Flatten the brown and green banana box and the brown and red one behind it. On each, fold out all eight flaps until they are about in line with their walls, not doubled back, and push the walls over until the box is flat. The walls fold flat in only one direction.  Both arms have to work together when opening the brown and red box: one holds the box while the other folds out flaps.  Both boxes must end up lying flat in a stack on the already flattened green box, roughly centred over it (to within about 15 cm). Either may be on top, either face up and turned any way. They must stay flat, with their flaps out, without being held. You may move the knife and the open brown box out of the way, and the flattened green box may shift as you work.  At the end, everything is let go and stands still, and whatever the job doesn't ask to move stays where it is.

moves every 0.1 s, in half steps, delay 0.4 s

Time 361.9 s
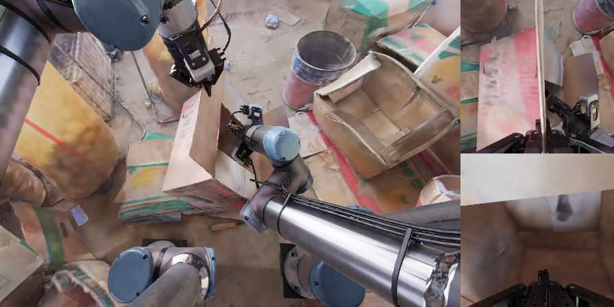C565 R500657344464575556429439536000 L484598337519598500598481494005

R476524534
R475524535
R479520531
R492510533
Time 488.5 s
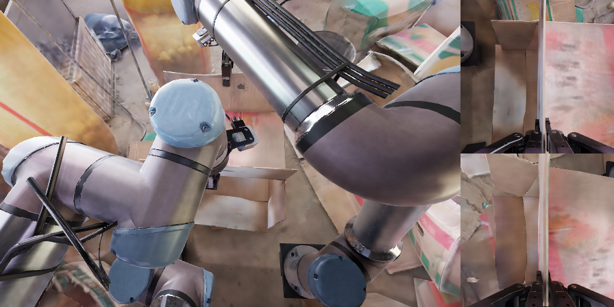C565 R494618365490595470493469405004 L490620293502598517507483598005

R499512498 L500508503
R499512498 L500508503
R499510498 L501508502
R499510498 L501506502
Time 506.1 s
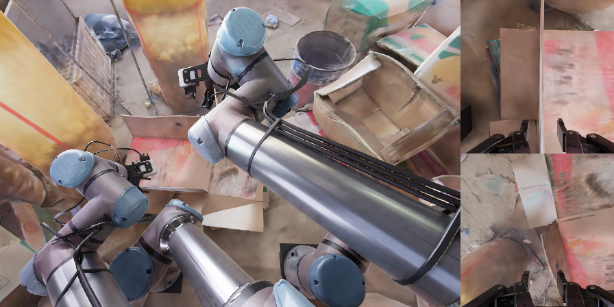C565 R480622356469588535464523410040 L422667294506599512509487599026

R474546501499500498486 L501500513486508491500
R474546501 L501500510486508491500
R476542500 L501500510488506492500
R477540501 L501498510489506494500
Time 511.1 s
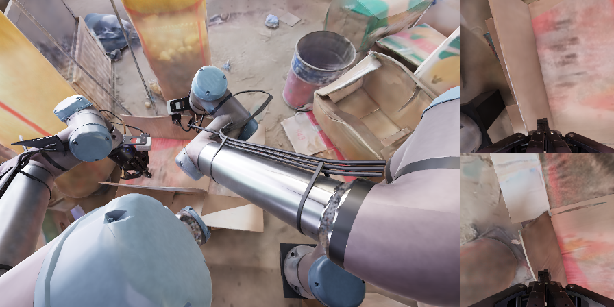C565 R462653358469589535464523409000 L423666302528593474530517594001

R479540503 L499506508489506494500
R484540503 L500516506492504494500
R489542502 L500526503495504497500
R494544502 L500536503
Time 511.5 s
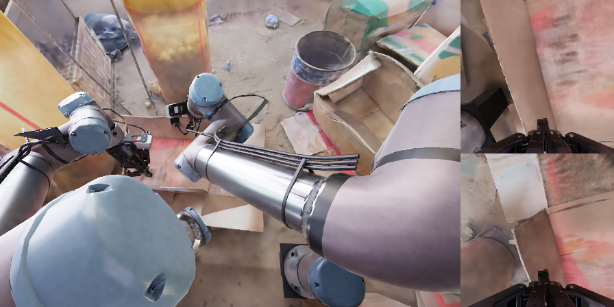C565 R460658358469589535464523409000 L423667303530590469533521592001

R496546501 L500542503
R498548501 L500548500
R498548501 L500548500
R498550501 L502550499
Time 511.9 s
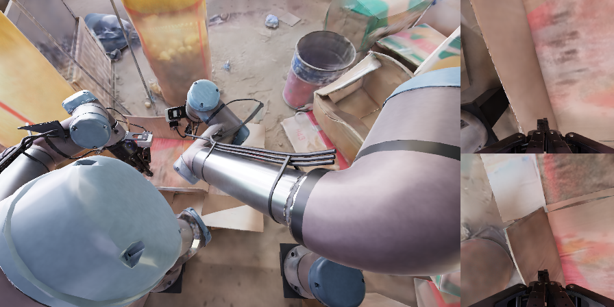C565 R458663358469589535464523409000 L423669304531589466535523591001

R498544501 L502546499
R499540508 L499536487
R500534518 L500528476
R501532526 L498520464
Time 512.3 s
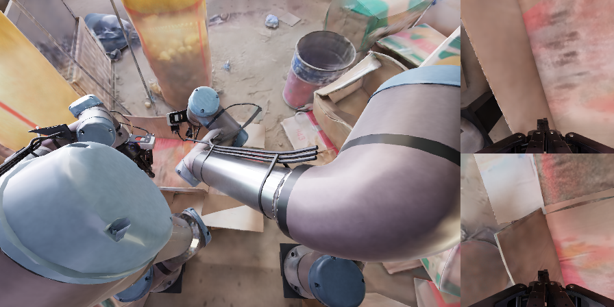C565 R458669358469589535464523409000 L423674304531589465536523590001

R502528533 L497516457
R502526538 L496512453
R502526538 L498512452
R502522538 L497510454
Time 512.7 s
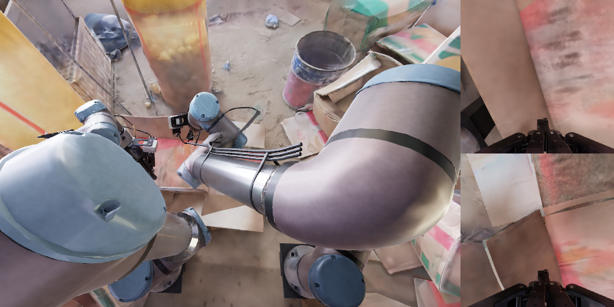C565 R458675359470589535465523409000 L423679303531589465536523590001

R503520540 L497512454
R502520541 L497514454
R503518546 L497514454
R503518546 L499516453
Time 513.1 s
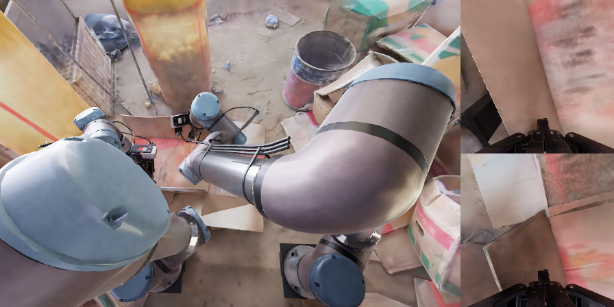C565 R458678363470589535465523409000 L423680298531589465536523590001

R502518548 L499516453
R502518548 L499518453
R502518548 L499518453
R503516546 L497516457
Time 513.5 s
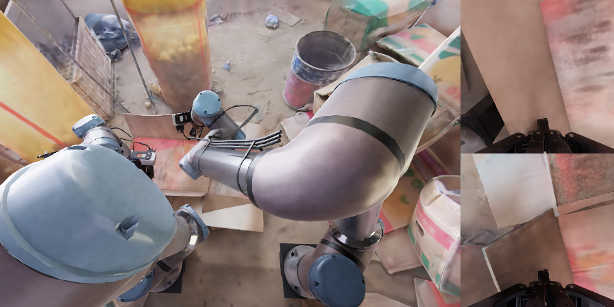C565 R458681367470589534465523409000 L423682292531589465536523590001

R503520543 L498520462
R505524539 L500524463
R503530537 L498530464
R503532534 L499532466
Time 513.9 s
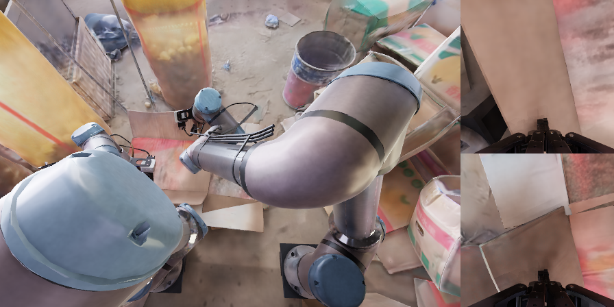C565 R458683373470589534465523409000 L423684287531589465536523590001

R503534534 L499534466
R503536534 L499536466
R503536534 L501536465
R502532533 L501532467
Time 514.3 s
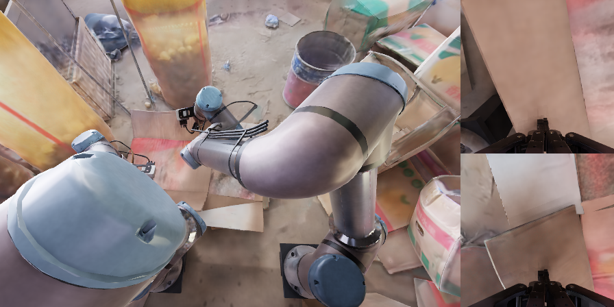C565 R458687377470589534465523409000 L422687283531589465536523590001

R502534527 L502534472
R503536524 L500538476
R502540520 L502540477
R503542519 L501544480
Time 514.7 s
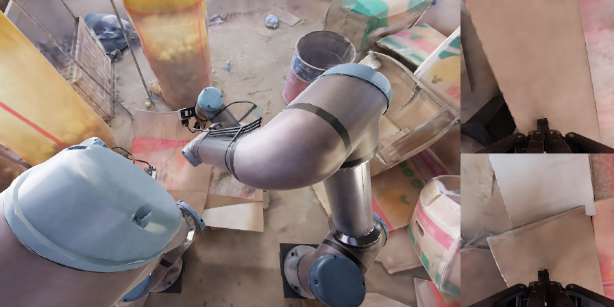C565 R459691380470589534465523409000 L422691279530589465536523590001

R502544517 L501544480
R503544516 L501546480
R503546516 L501546480
R503540516 L503542482
